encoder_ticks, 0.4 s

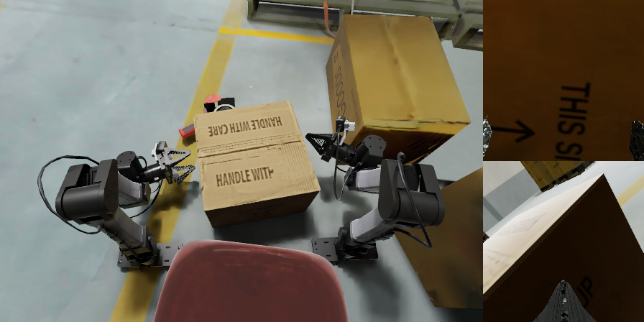R joints -11 91 21 68 -67 33, 327 -215 176, 56 83 -3, 67 -47 -57, 0. L joints 9 98 15 65 75 -76, 279 185 125, 38 -92 -6, 7 -4 100, 94. Camera -120 11 881, 46 0 -89, -3 -100 -1
1923,3078,2281,2819,1280,2424,0,2150,3158,2223,2790,2904,1184,94

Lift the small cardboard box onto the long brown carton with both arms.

1906,3118,2253,2860,1213,2385,0,2139,3126,2176,2768,2942,1168,94
